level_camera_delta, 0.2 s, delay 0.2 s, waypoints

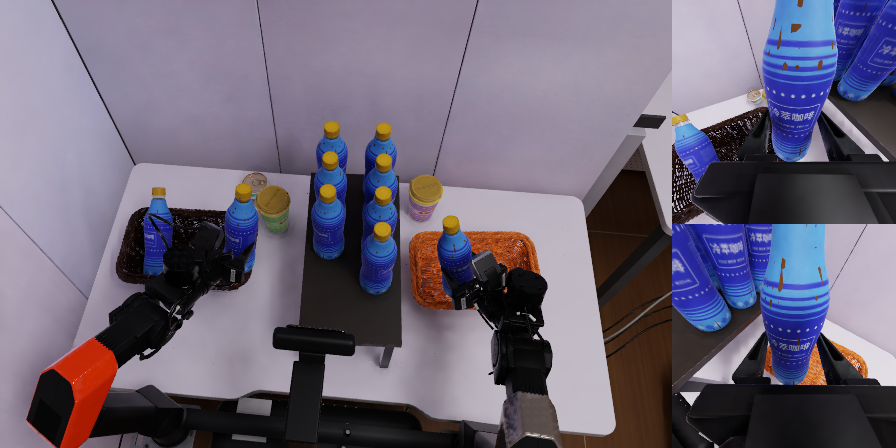R 240 1008 504, -44 27 85, 87 -11 49, 60. L -192 999 552, 46 29 84, 87 3 -49, 59. Camera 1262, 0 86 51, 100 0 0

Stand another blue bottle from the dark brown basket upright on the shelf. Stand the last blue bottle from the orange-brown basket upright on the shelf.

R458475442513475512486 L538467465514517489484
